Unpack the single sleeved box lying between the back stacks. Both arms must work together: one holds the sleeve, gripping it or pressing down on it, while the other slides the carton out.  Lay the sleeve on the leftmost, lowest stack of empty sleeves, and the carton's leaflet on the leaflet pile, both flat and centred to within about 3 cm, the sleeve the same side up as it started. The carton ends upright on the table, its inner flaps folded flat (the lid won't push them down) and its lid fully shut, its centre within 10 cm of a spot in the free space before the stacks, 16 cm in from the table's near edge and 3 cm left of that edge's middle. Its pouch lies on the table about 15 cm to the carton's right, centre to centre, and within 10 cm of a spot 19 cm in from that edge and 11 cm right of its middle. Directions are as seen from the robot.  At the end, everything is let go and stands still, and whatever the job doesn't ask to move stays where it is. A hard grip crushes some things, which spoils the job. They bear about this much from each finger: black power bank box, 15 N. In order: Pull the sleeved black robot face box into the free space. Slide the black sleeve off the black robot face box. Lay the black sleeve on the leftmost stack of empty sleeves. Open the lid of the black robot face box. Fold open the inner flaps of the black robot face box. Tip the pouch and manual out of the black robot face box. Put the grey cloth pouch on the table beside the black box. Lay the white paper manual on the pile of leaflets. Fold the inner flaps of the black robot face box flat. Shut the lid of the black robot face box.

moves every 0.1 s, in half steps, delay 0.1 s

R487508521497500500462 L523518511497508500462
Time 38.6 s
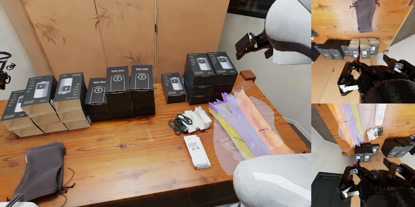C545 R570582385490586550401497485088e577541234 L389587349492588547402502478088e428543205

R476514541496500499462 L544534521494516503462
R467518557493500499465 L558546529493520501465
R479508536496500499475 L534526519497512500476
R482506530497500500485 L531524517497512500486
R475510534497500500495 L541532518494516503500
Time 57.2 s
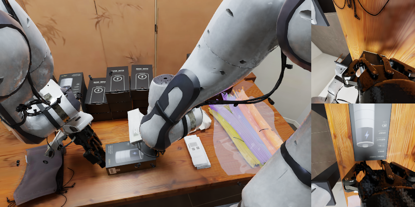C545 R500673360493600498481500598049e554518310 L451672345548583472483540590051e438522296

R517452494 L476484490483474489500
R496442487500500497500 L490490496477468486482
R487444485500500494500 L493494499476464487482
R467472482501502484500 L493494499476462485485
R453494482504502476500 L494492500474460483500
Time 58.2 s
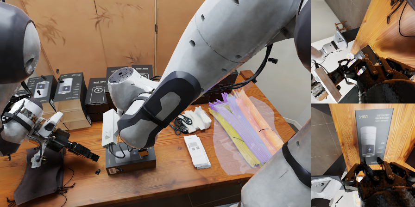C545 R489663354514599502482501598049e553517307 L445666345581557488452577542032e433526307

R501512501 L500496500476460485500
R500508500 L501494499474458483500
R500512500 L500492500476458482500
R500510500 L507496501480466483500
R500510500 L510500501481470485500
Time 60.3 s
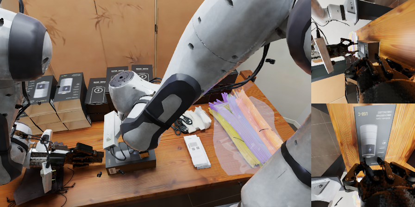C545 R489665355514599503482500598050e552518309 L451666347592535517466594494032e431533317

R500510500
R499510499 L510498504
R499508499 L518498507500498500500
R500508500 L526500508500496500494
R500508500 L524502507500498500494
R499508499 L528500508501498496500
R499508499 L534498511
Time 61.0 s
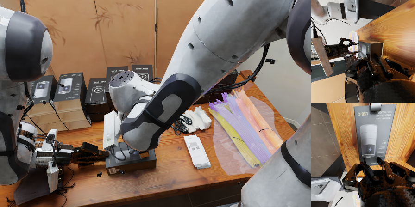C545 R489665355514599503482500598050e552518309 L456666349592534518466594494026e432532316

R500508500 L538500510501500493500
R500508500 L537502508501500493500
R499508499 L534502508501500493500
R499508499 L534502508501500496500
R499508499 L521502507
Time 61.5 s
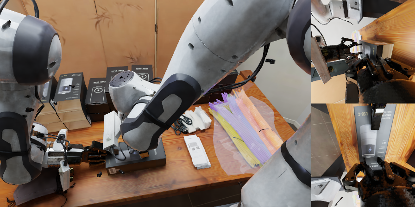C545 R489665355514599503482500598050e552518308 L465666350594529518472596495026e435534317

R500508500 L507502504
R503490500 L497502503
R507474501
R534474508 L499496501501498496493
R559486511499498499500 L499490501501498493493
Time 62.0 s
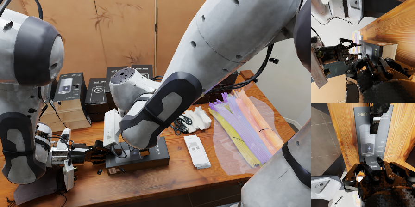C545 R491662355514599503482500598050e553517306 L467665351594528518472596495025e436534317

R545504508 L496492501501498493495
R533502510 L497494500
R531498508 L499492501501502496500e487500504
R544498510 L500490500
R524498504 L497492503501500496500
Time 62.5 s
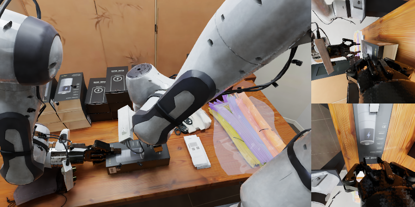C545 R502661358515599502481501598050e557516301 L467663351595524518476597495019e435534318

R508510500 L500490500501498493492
R506518500 L504486501503500491492
R506518500 L501492501503500494494
R503510503 L501492501501500493500
R499504501 L501486501501500490500
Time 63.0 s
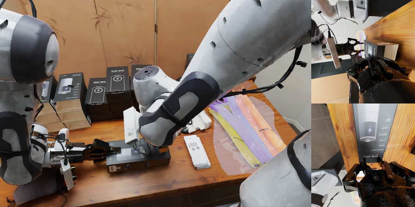C545 R505664359514599502481501598050e558516302 L467661351596520519481598496011e433535318

R500504500 L499492501501500493500
R500506500 L499494501501500496493
R500508500 L504490501501500496493
R500510500 L504488501501500493495
R501510501 L504488501501500493500
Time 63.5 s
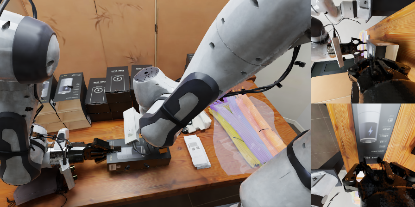C545 R505664359515599502481501598050e557516303 L468658351597515519486599497004e433535319

R500508500 L504490501503500494500
R500508500 L501494501
R499508501 L500494500
R500508500 L500496500
R500508500 L500496500
R499508499 L500496500
R499508499 L500496500
R499508499 L500496500
R499510499
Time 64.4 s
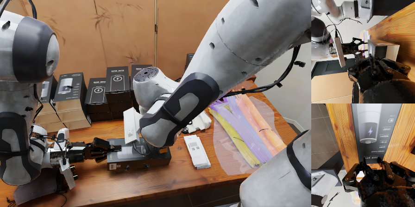C545 R505664359515599503481500598050e557516303 L468657351597513519488599498004e432536320

R499510499
R499510499
R499510499
R499510499
R499510499
R499510499
R499508499 L490498499
R499508499 L479496496
R499510499 L465494493
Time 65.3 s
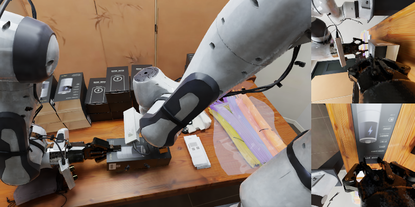C545 R505664359515599503481500598050e557516303 L467657351598512519488599498004e432536320

R499510499 L462492493
R499510499 L455492492
R499512499 L448490491
R500514497 L441490489
R500514497 L441490489
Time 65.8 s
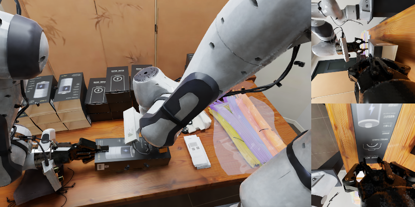C545 R505664359515599503481500598050e557516303 L456654349598512519489599498004e426535320

R501514496 L442492491
R501516496 L442492491e466500500
R503516497 L442492491e465498499
R504516496 L441490489
R504514496 L448490491
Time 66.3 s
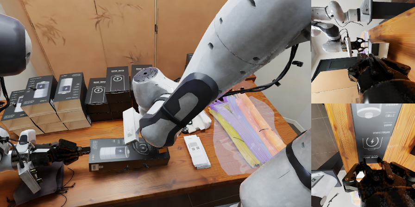C545 R505665359514599503481500598050e557516304 L441652346598511519489599498004e419536321

R501510499 L457496492
R500500500 L500500500500500500496
L500500500500500500514
L500504500
L490504502
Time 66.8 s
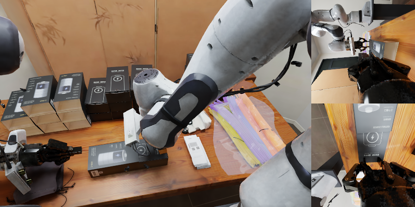C545 R505666359515599502481500598050e557516304 L435649344598510519490600498008e416536321

L497504500500500503491
L501506501500500503486
L501506501500500503489
L500506503
L500506503
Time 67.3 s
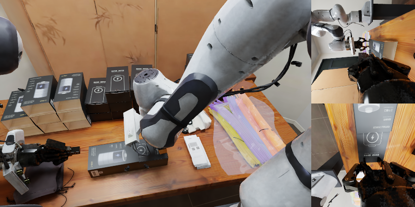C545 R505666359514599502481501598050e557516304 L434649344598510519490600499004e415536321

L500506503
L500532503496500521528
L497556503492500540528
L504560504489498545525
L504558501492498543515
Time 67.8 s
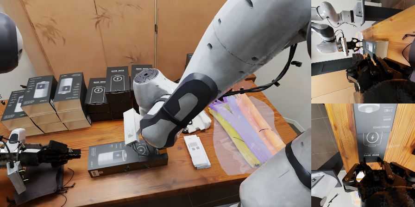C545 R505666359514599502481501598050e557516304 L433657345594528518473596495022e419533318

L507552501495498526500
L517540506497498509500
L524526507500498497500
L530514510501500496500e503514517
L534502511501500493500e499504507
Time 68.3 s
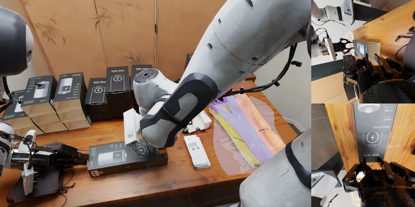C545 R505666359514599502481501598050e557516304 L438667345590540517460591492032e425531316

L534500511501498493500
L534502508501498493494
L533506507501500493494
L530506507503500491500
L527504510503498491500
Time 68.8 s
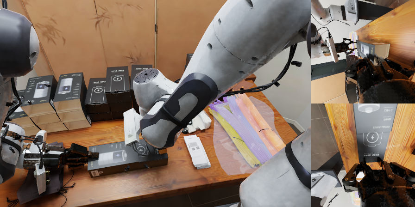C545 R505666359514599502481501598050e557516304 L447666347593533518468594494026e425533318

L514496506501498493493
L503488503501500493493
L496482501503500491495
L497484500501500490500
L501484499500500492492
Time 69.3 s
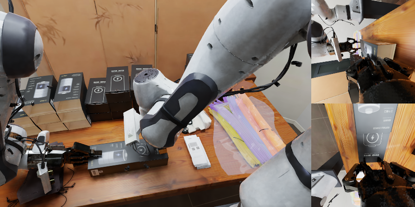C545 R505666359514599502481501598050e557516304 L450663348595525519476597496019e425535320

L504484501501500493492
L503480503503500491494
L501478501503500491500
L503482500501500493493
L504486501500500494493
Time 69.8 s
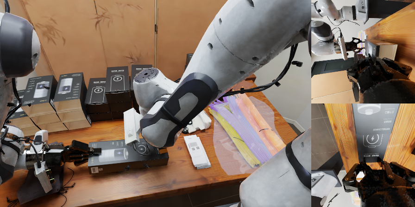C545 R505665359515599502481500598050e557516304 L450658348597517519484599497010e423535321

R500504497 L507484501500500494495
R497504497 L506482503500500494500
R497504497 L504488501
R497504497 L503494500
R497506497
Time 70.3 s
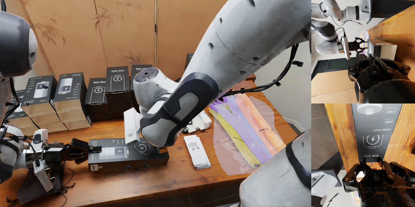C545 R505665359515599502482500598050e557516304 L451655348597513519487599497004e423535320

R497506497
R497506497
R497506497
R497506497
R497506497
R497506497
R497504497
R497506497
R497506497
R497506497
R497506497
R497506497
R497506497 L490500499
R497508497 L479498496
R497508497 L466496495
R497510497 L463492495
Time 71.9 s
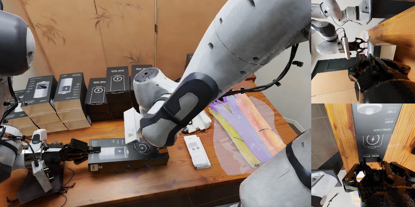C545 R505665359515599502481500598050e557516304 L450654348597513519487599497004e422534320

R499510496 L457492492
R499512496 L450492491
R501512496 L445490491
R501510496 L445490491
R501510496 L453492491
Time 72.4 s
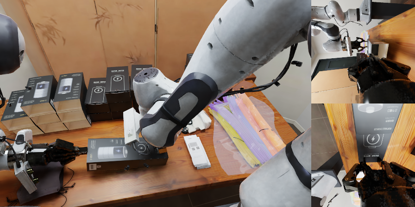C545 R505666359514599502481500598050e557516304 L438652346597513519487599497004e417535320

R500504500 L460496492
R500504500 L469498492
R500506500 L482500496e486502500
R500504500 L482500496e486502500
R500504500 L483500497
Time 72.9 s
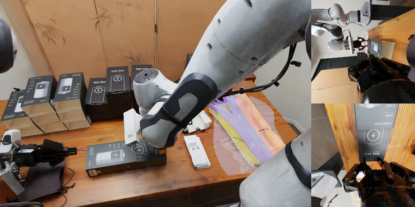C545 R505666359515599502481501598050e556516305 L431650344597512519488599497004e413535320

R500504500 L480500497
R500504500 L483498497
R500504500 L482500496
R500504500 L482500496
R500504500 L484500496
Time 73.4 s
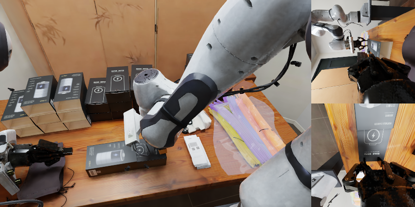C545 R505666359515599502481501598050e556516305 L427650344597513519488599497004e411535320

R500504500 L490500499
R500504500 L496502499
R500504500 L496502499
R500504500 L496504499
R500504500 L496504499
R500504500 L496502499
R500504500 L496502499
R500504500 L496502499
R500504500 L496502499
R500504500 L496502499
R500504500 L496502499
R500504500
R500504500
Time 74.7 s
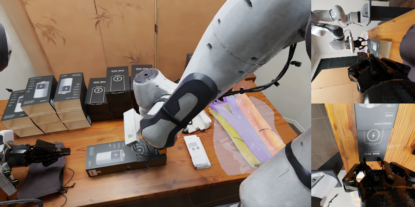C545 R505666359515599502481501598050e556516305 L426650343597513519488599497004e411536320

R500504500
R500504500
R500504500
R497490500 L514530503496500521528
R496474499 L526562505493500541528
R472474495 L541568510492500545523
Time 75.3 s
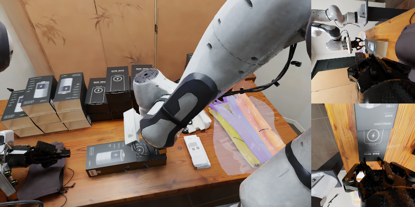C545 R505665359514599502481501598050e556516305 L426655343596522518478597496012e412535320

R450484491 L540562508492498537513
R438502489 L530546507495498520500
R443504495 L537528508500498506500
R467508499 L541514510
R487516499 L543510511
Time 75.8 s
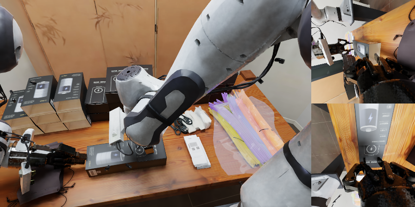C545 R492663357514599502481501598050e554517306 L436666345589542517458591492030e422529313

R503518503 L547502509499498499500e504490487
R501512504 L548500511e503490486
R501508504 L526504505
R501508504 L509508503
R500510503 L499510501
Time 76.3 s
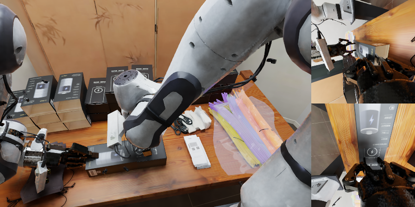C545 R492666356514599502481501598050e552518310 L445667347589542517459591492030e424529312

R501512501 L499512501
R501512501 L499514501
R501512501 L499516501
R501512501 L499516501
R501512501 L499516501
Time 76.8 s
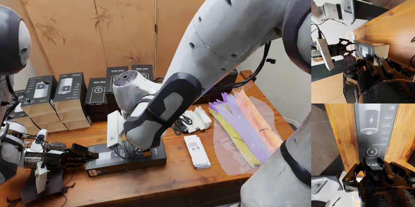C545 R492666357515599502481500598050e552518310 L445668347590540518461592492030e425530314

R501512501 L499516501
R501512501 L499516501
R501512501 L499516501
R501512501 L499516501
R501512501 L499516501
R501512501 L499516501
R501512501 L499516501
R501512501 L499516501
R501512501 L499516501
R501512501 L499516501
R501512501 L499516501
R501512501 L499516501
R501512501 L499516501
R509512503 L499516501
R517512506 L499516501
R527512507 L499516501
R538512510 L499516501
R550512509 L497516500
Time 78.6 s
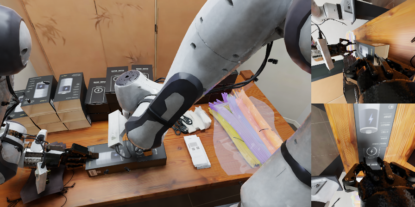C545 R493666357514599503481500598050e552518309 L445668347590540518461592492030e425530314

R500500500500500500500 L497516500
R500500500 L499516501
R490504496 L499516501
R494504500 L499516501
R494500503 L499516501
